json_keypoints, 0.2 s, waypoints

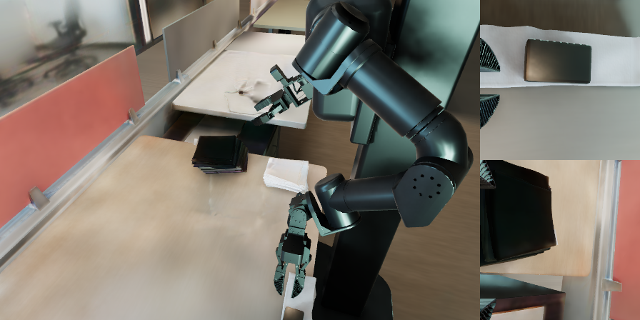R 271 -230 215, 80 13 -58, 17 -99 2, 105. L 8 366 40, 0 34 -94, 100 1 0, 24. Camera -15 894 849, 23 -77 -59, -96 -29 0
{"right": {"points": [174.5, -244.8, 285.0, 260.5, -168.0, 214.1, 281.4, -291.4, 216.2]}, "left": {"points": [8.7, 325.0, 152.6, 30.1, 366.5, 39.9, -13.7, 366.0, 39.9]}}

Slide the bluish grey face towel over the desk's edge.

{"left": {"points": [-8.4, 309.6, 198.9, 17.6, 350.6, 86.8, -27.3, 350.0, 85.2]}}
